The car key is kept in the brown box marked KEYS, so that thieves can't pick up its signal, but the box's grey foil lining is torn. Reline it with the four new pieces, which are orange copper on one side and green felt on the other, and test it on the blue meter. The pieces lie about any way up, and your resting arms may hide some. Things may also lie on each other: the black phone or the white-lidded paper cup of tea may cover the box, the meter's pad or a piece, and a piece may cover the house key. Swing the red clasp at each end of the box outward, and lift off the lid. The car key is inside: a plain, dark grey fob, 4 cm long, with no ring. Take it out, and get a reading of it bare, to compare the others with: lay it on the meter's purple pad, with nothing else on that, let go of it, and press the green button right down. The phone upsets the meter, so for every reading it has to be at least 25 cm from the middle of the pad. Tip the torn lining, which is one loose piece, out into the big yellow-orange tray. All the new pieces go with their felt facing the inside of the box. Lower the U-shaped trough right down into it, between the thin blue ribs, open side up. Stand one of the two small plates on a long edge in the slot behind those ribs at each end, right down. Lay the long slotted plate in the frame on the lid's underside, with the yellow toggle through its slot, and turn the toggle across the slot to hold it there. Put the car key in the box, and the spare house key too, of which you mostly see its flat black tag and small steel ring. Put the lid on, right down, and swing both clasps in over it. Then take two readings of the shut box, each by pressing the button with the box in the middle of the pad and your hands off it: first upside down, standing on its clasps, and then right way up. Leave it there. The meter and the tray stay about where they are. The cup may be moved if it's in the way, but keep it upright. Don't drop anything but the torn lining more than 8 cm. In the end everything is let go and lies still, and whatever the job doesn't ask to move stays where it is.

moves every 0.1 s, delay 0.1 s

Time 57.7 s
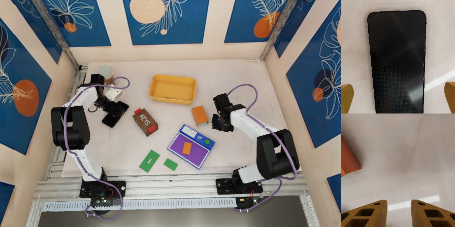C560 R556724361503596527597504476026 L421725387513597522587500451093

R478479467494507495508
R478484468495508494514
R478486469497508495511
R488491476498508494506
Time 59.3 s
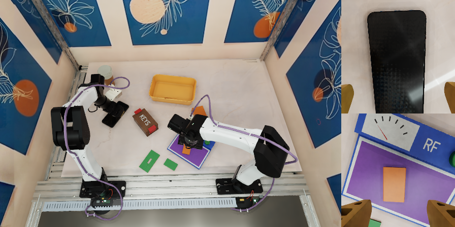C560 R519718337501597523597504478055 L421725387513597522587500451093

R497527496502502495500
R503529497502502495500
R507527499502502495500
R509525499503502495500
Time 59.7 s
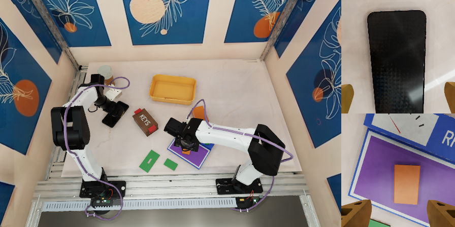C560 R515722336498597524597507477055 L421725387513597522587500451093

R509523500502502495500
R509523500502502495500
R509524500502501494500
R511525499502501494500
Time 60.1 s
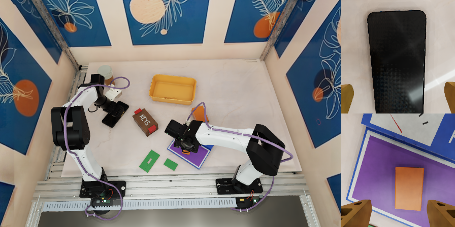C560 R514725337496597526597510477055 L421725387513597522587500451093

R511521499502501494500
R512517499501501493500
R511515499501501493500
R512514499501501493500
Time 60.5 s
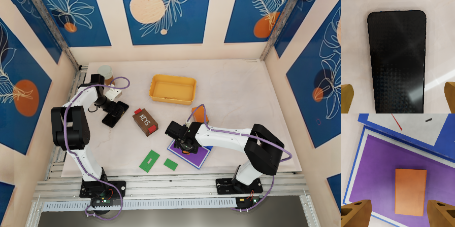C560 R514727337495596526597511477055 L421725387513597522587500451093

R512514499501501493500
R513514498501501492500
R511513498500501493500
R508508498500501495500
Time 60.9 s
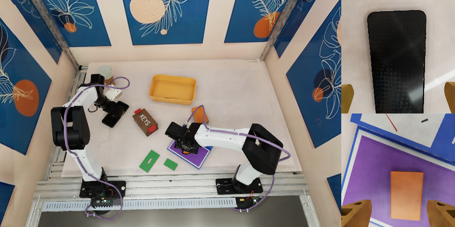C560 R516729337499596527597508476055 L421725387513597522587500451093

R504503498
R502500499
R501500499
hold
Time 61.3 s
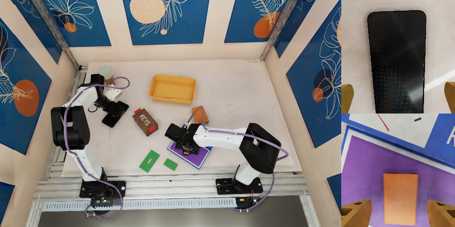C560 R517730337501596527597506476055 L421725387513597522587500451093

hold
R500503499
R500506498498500498500
R499508498498500497500
R499508499498499497500
R498505500498499497500
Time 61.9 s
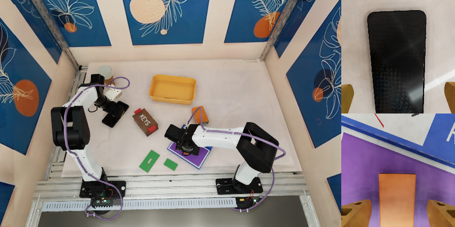C560 R518733336504596526597502476055 L421725387513597522587500451093

R497502501
R496502502
R495499502
R495499502
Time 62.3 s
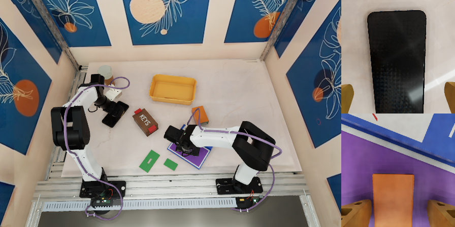C560 R518734336507597525597500476055 L421725387513597522587500451093

R495499502500500501491
R495499502500500501491
R496499502500500501482
R496499502500500501482
R496499501500500501482
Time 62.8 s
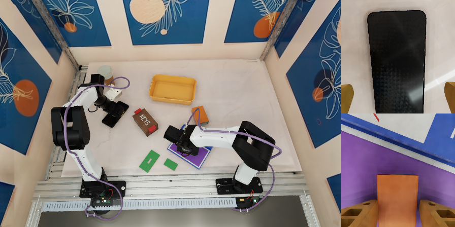C560 R518734336506597525597500476038 L421725387513597522587500451093

R496499501500500501485
R496499501500500501491
R497499501500500501491
R498499500500500501491
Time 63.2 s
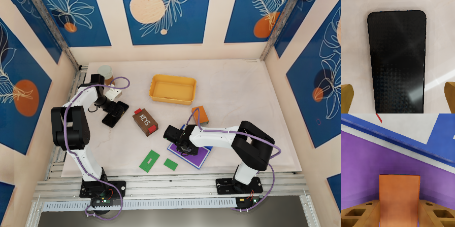C560 R517734336506597525597500476036 L421725387513597522587500451093

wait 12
R504484498499499499490
R509469497498499498490
R518459503498497498490
R530455507498495498490
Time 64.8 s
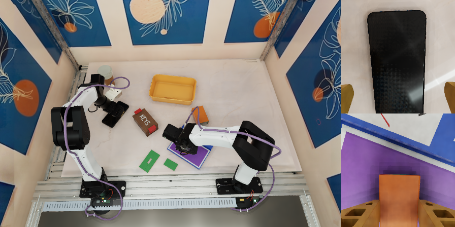C560 R516731337505597525597501476036 L421725387513597522587500451093

R541460511498495496490
R547466515498495495490
R547474516498495495490
R546479517498494496490
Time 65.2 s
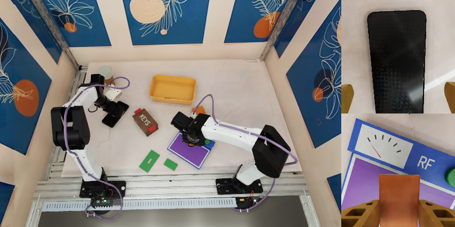C560 R524719343503596527597504476036 L421725387513597522587500451093

R535485510498494497490
R534490511498493497490
R535494513498494498490
R532496511499495498490
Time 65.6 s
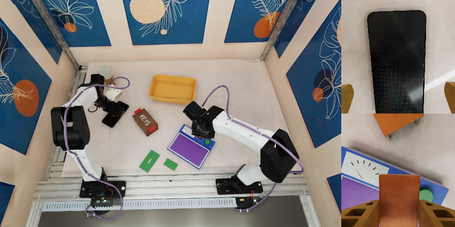C560 R534715349504596527597503478036 L421725387513597522587500451093

R533500513500495499490
R533504515500495500490
R529506512500495500490
R532512511500498499490
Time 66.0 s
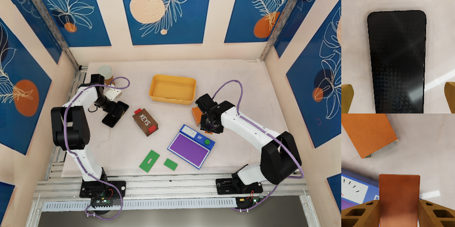C560 R545715355505596526597501477036 L421725387513597522587500451093

R531517508499500499490
R528518505
R527520508
R521521509
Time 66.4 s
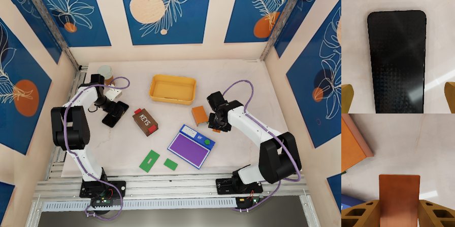C560 R554719358507597525596500473036 L421725387513597522587500451093

R519522509
R516521508
R512520505
R508518503
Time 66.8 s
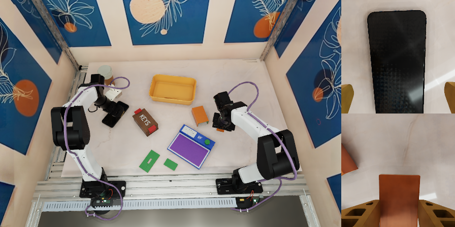C560 R560724362506597525596501474036 L421725387513597522587500451093

R507517501
R506516500
R507516500
R507516499
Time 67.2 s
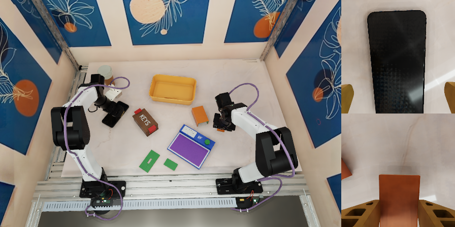C560 R561727363506596526597501475036 L421725387513597522587500451093

R508516499
R507513498
R505510497
R504509496
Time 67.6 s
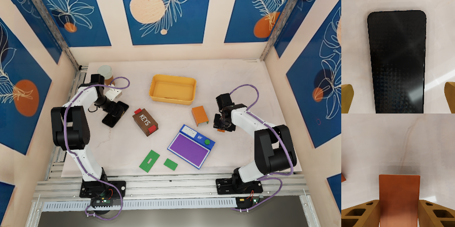C560 R562729364506596526597501475036 L421725387513597522587500451093

R504508495
R504509494
R505508495
R504507495
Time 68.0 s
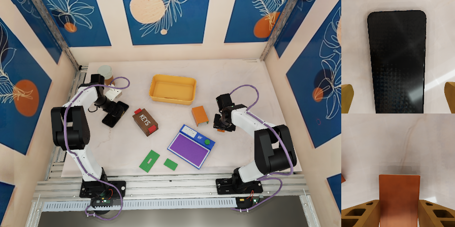C560 R562730364505596526597501476036 L421725387513597522587500451093

R502504498
R501502499
hold
hold
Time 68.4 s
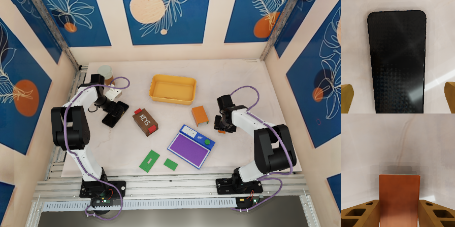C560 R563731363505597525597501476036 L421725387513597522587500451093

hold
hold
R500501500503501499490
R500503500506501498490
R500503500509501498490
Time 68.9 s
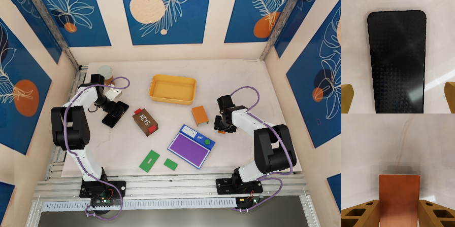C560 R563733362505597525597501476036 L421725387513597522587500451093

R500499504512501497490
R500493509516502496490
R499490512518502496490
R500491513518502496490
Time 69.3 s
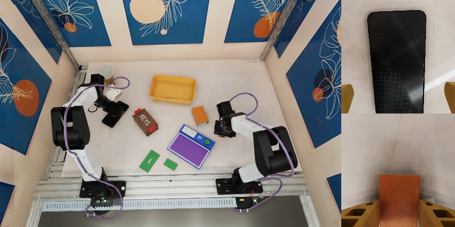C560 R563737360507595529597500477036 L421725387513597522587500451093

R500494512516502497490
R500498512513503498490
R500502510509503498490
R500503508506503499490
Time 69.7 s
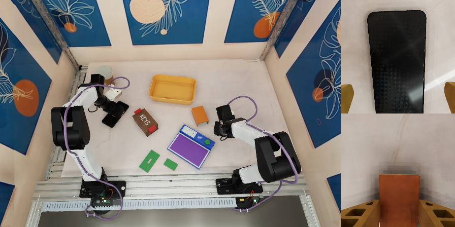C560 R564736362509591541597500477036 L421725387513597522587500451093

R500504504504502499490
R499504502502502500490
R499505500501502499518
R499505499500502499518
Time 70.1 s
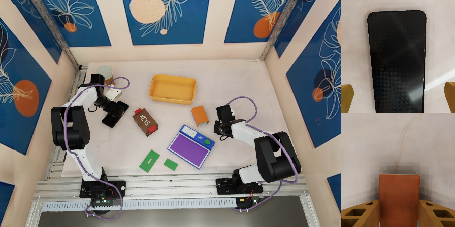C560 R564736363510589544597501477040 L421725387513597522587500451093

R499503499500502499512
R500500500500500500500
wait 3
L505482496501476501495
L509463492502452501495
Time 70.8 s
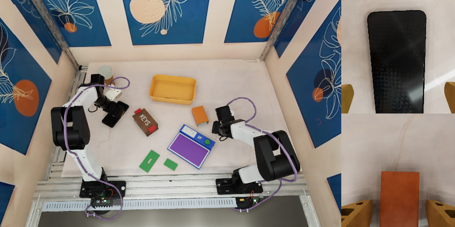C560 R563737363510590543597501477052 L421725387512597522589499454091

L519450491506433502488
L527442490511423503488
L534449495516424502488
L535459499520427501488
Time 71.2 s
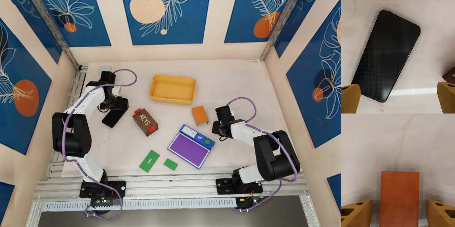C560 R563737363510590543597501477052 L430715385498596527600501503077

L541480498518437501488
L546495497516447500488
L541511498509467502492
L534523498502483505500
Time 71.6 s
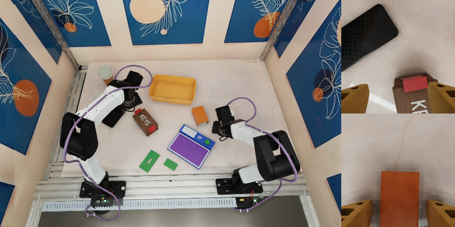C560 R563737363510590543597501477052 L449710384483592535585496552059

L516516499501491505500
L503503502502493505500
L497493504504495504500
L496492504504496504500
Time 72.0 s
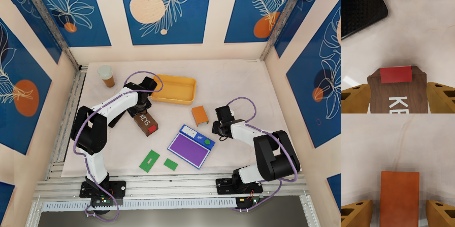C560 R563737363510590543597501477052 L456717382479593531581499559057

L496494503503497504500
L496494502503498504500
L497495502502499504500
L499497500
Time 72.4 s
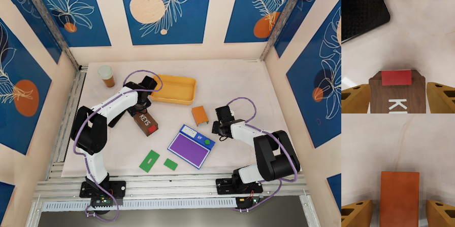C560 R563737363510590543597501477052 L455716383476591533579499562057

hold
hold
hold
hold
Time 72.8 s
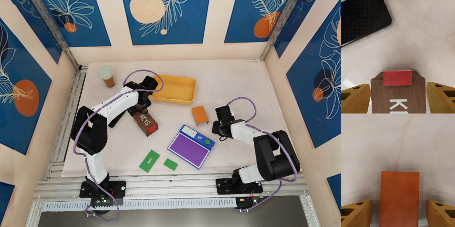C560 R563737363510590543597501477052 L455715383474591534579500561057

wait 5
L500511508502500498500
L500522516504500497500
L495528513502500498500
L491532506499499500500
L490522503
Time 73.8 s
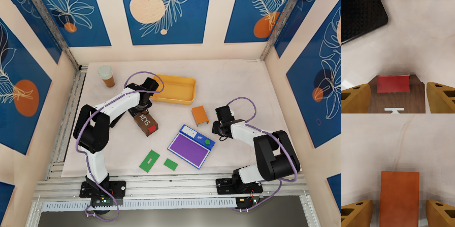C560 R563737363510590543597501477052 L455720384474591533579500562057

L494512504
L496507504501501498494
L497506504501501498494
L496506503501501499488
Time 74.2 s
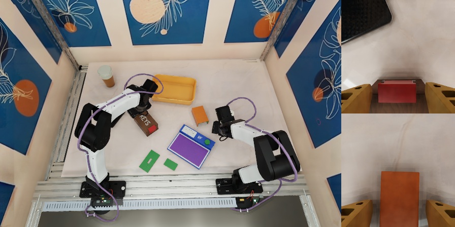C560 R563737363510590543597501477052 L454723385473591532578501563053

L496506502500501499488
L497505502500501499488
L500502502501501498490
L500501500500500499494
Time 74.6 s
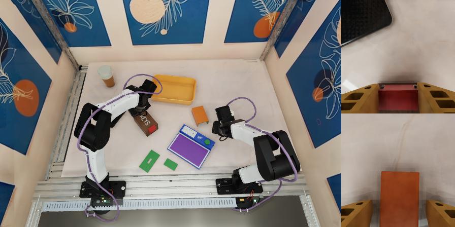C560 R563737363510590543597501477052 L453724385473591532578501562038

L500501500500500499494
L500501500500500499494
R503490490496501499500 L506504487485504489504
R505480479493501498500 L511506474469507479500
R498470481494500498500 L510504475462506473500
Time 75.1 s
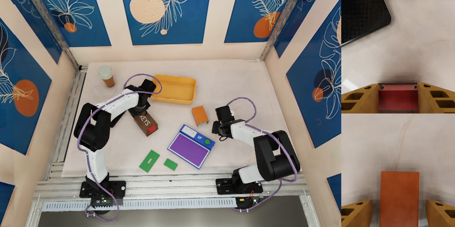C560 R564737361511591540597499477052 L452724385480594528579499561038

R489461490498499499500 L511501475459505472500
R462456502504491500500 L509500477461504475500
R443455505506485501500 L507499479463503477500
R430457504507481501500 L503504492473501483500
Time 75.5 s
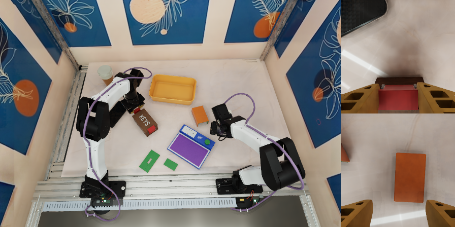C560 R553728358505592540599499489052 L451726387504600498580498561038

R428459505508480502500 L498508505482498488500
R428467502507480501500 L499506504489498493500
R429474500505479499500 L501505502493499497500
R427477498505478499500 L502504500497500499519
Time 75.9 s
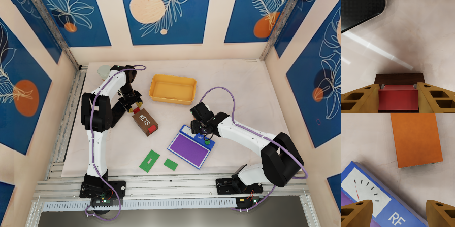C560 R527719357490589544599503517052 L450727388515598484578498562038

R425477499505477499500 L503504502498500500519
R423480498506475500500 L502502501498500500512
R421482498506474500500
R422488497505475501500 L501497498
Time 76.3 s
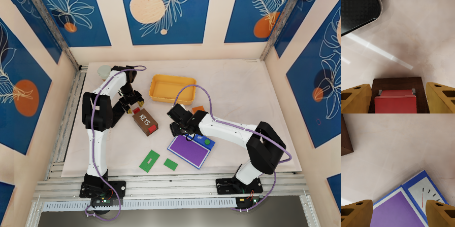C560 R505716356480589542592502539052 L450729389515598484578498562056

R421491496504475502500 L501496497
R435495497504481502500 L500497495
R447496498503487503500 L500498494
R466493501503493504500 L500499494
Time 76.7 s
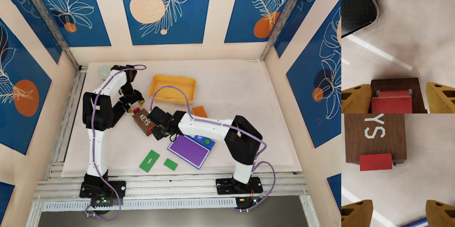C560 R485718353474589537581499559052 L450728390515598485578498562056

R477488504503496504500 L500499495
R484485505503497505500 L498483489495500501500
R485485505503498505500 L496467482491500502500
R487487504503498504500 L498463493497500501500
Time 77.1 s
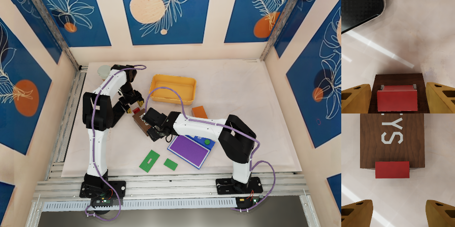C560 R481719353473589536579499562052 L450724388514597481578501562056

R487487504503498504500 L499468504502500500500
R489489503503499504500 L499484503
R492493501502499503500 L499493501
R496497500 L498501497
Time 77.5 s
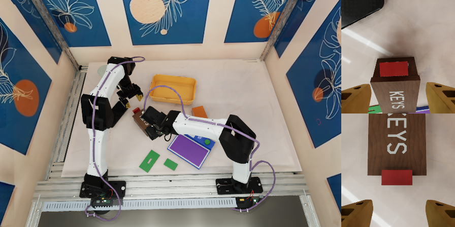C560 R479717354470588537578500562052 L450715390515598484578498562056

R497498501 L498503497
R499498501 L499502499
R499499501 L499502499
L499502499
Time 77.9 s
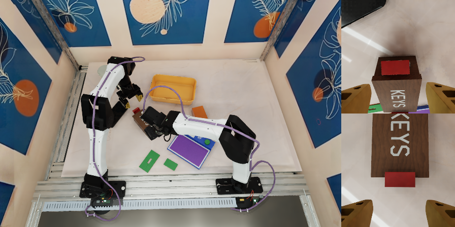C560 R478716354469587538578500563052 L450715389515598483578499562056

L499502499
L499502499
hold
hold
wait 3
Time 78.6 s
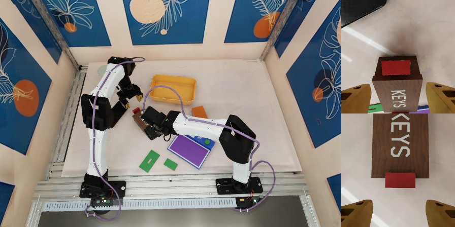C560 R478716354469587538578501563052 L450716389514597482578500562056

hold
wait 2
R494510505501499501500
R487519511502498503500
R490527511501499501500
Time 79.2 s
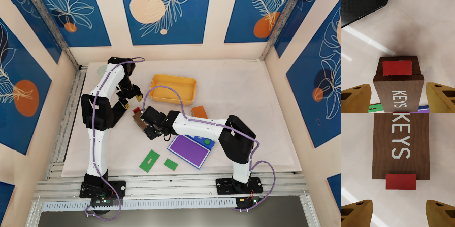C560 R476717354468586539577501563052 L450716389514597482578500562056

R497531508499500498500
R502522504498500498500
R504513501
R504512501498500498491
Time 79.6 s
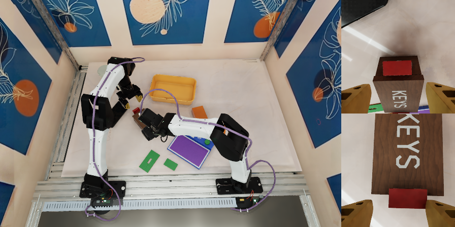C560 R473722356467586539577500564052 L450716389514597482578500562056

R504512501498500498491
R504512501498500498482
R504512501498500498486
R504511499498500499493
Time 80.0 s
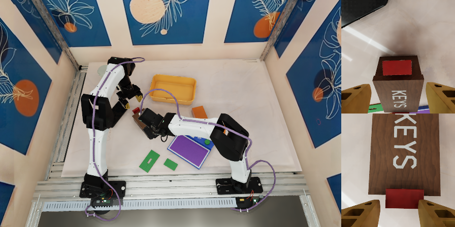C560 R474722357468586540577499564035 L450716389514597482578500562056

R503511498
R503511497497499499500
R503511497
R489488509513501515500 L488477510518513498500
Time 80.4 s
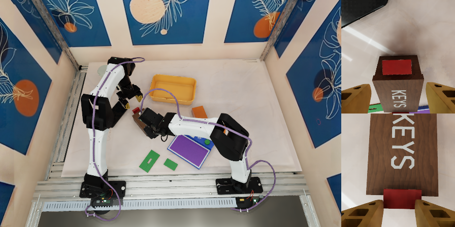C560 R474722357468586540577499564031 L450716389514597482578500562056

R476465520529503531500 L476455518537525496500
R479458517537504539500 L458431515553536499500
R484451515541506541500 L446408516566542502500
R496454505538506537500 L443411507569544513500
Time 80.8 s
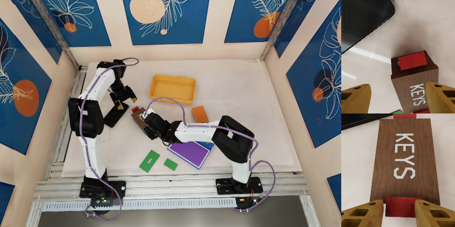C560 R471721360450566556577504564031 L441709386517599502589484543056

R505458496535505534500 L445426499567543523500
R515493488522503517500 L453464481552535527500
R521527484510502501500 L457488470540527528500
R515521491505503498500 L467512469523515520500
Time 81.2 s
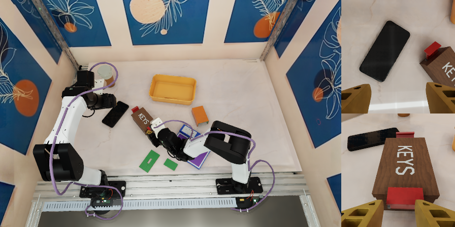C560 R475727355439541568575503566031 L421696371511587549599489497056

R507503497504503500500 L475524472511506511500
R500483503506504504524 L486511493509502506500
R499479503506504505524 L494498506509502503500
R500482503505503504513 L499482516512502503500
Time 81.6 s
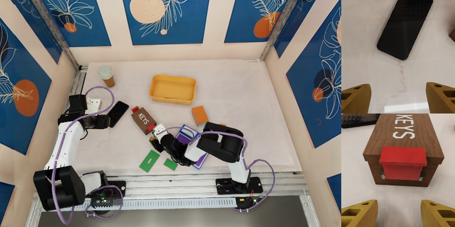C560 R477732354440543568575500566054 L415708360506588547600497493056

R500484502504503503500 L499479517513502502500
R501486502503503503500 L499480515512501502500
R501488501502502502500 L500481514511501502500
R500489501502501502500 L500483512509501501500
